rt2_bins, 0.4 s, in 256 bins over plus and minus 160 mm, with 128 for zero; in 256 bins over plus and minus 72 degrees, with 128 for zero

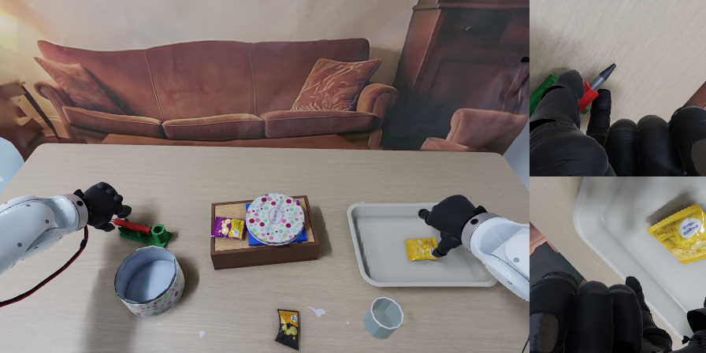R 471 -429 82, 7 0 -100, -100 5 -7, 74, tips -20 -105 198, -14 -196 203, -6 -136 119, 4 -134 105, 26 -135 103. L 558 374 30, -3 -3 -100, 95 -31 -2, 24, tips 17 135 191, 19 171 187, -1 143 106, 14 142 90, 39 133 86. Camera 89 -14 686, 69 0 -73, -1 -100 -1

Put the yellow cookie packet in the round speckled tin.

0 127 128 96 128 128 128 45 128 128 128 128 128 128 128 128 128 128 128 128 128 128 128 128 128 128 128 128 128 184 128 128 128 128 128 128 128 128 128 128 128 128 128 128 128
